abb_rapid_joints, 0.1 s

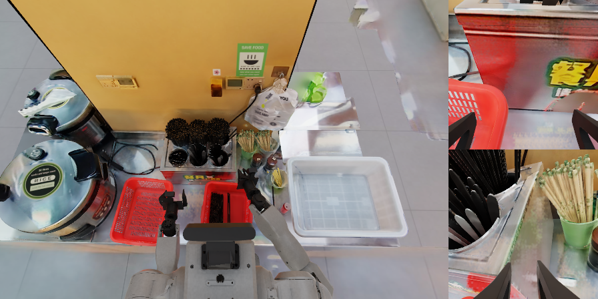R joints 7 -29 24 122 -48 -24 -27, 526 -95 230, 89 30 -34, 21 -93 -29, 24. L joints -32 3 3 -126 4 27 0, 438 251 164, 92 2 -38, 2 -100 1, 89. Camera 62 -15 1444, 44 0 -90, -1 -100 -1
T_ROB_R: MoveAbsJ [7.1,-28.6,24.0,122.3,-48.2,-23.9,-27.3], vmax, fine, tool0;
T_ROB_R: g_MoveTo 23.5;
T_ROB_L: MoveAbsJ [-31.6,3.0,3.1,-125.7,4.2,26.6,-0.2], vmax, fine, tool0;
T_ROB_L: g_MoveTo 88.8;

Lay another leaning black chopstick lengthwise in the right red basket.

T_ROB_R: MoveAbsJ [3.7,-28.2,23.5,118.8,-47.4,-19.6,-23.3], vmax, fine, tool0;
T_ROB_R: g_MoveTo 23.6;
T_ROB_L: MoveAbsJ [-31.4,2.9,2.8,-125.7,4.0,26.8,-0.3], vmax, fine, tool0;
